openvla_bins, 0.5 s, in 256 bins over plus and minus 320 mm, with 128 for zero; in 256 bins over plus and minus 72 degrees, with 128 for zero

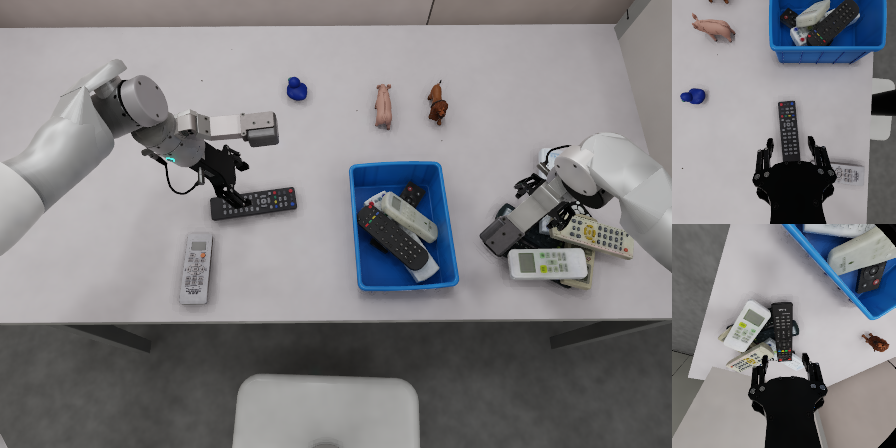R 341 -27 802, 13 20 97, -65 -72 24, 64. L -161 -70 825, 38 29 88, 14 92 -36, 63. Camera 849, 3 -36 -93

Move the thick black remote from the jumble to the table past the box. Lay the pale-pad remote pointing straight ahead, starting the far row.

128 132 141 127 127 128 225 127 132 140 129 128 126 225
